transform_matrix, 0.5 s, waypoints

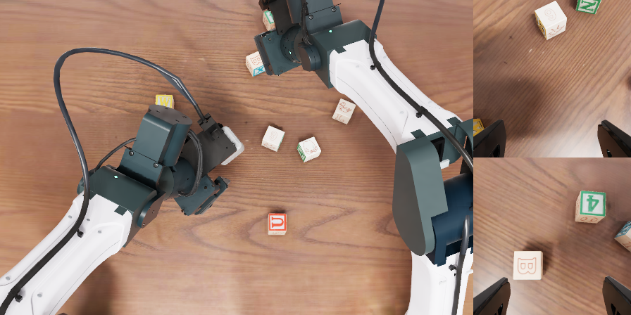R 507 -49 96, 52 26 -82, 45 -89 1, 62. L 278 60 100, 37 -49 -79, -80 -61 1, 60. Camera 26 37 894, 32 -2 -95, 0 -100 2
right matrix: 0.726 0.454 0.517 0.507 0.375 -0.891 0.256 -0.049 0.577 0.008 -0.817 0.096; gripper: 0.062
left matrix: 0.480 -0.796 0.368 0.278 -0.626 -0.605 -0.491 0.060 0.614 0.005 -0.789 0.100; gripper: 0.060

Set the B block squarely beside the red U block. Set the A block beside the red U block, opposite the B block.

right matrix: 0.752 0.452 0.481 0.496 0.379 -0.892 0.245 -0.042 0.540 -0.002 -0.842 0.065; gripper: 0.061
left matrix: 0.705 -0.478 0.523 0.322 -0.378 -0.878 -0.293 0.125 0.600 0.008 -0.800 0.110
